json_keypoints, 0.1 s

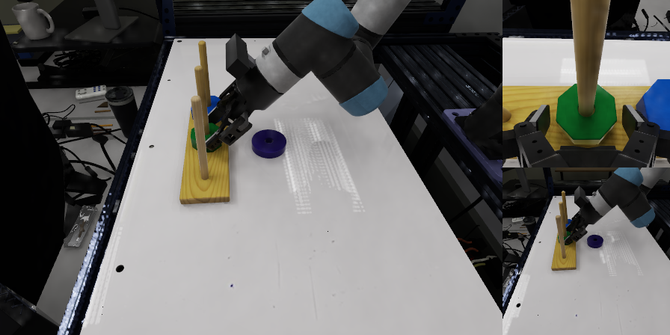R 630 18 50, 70 1 -71, 1 -100 0, 70. Camera 579 467 411, -4 -69 -72, -100 6 0
{"arm": {"points": [545.5, 16.8, 135.4, 629.0, 62.9, 49.8, 630.1, -27.2, 49.8]}}

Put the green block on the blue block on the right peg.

{"arm": {"points": [557.0, 17.1, 127.1, 640.8, 63.1, 41.8, 641.9, -26.9, 41.8]}}
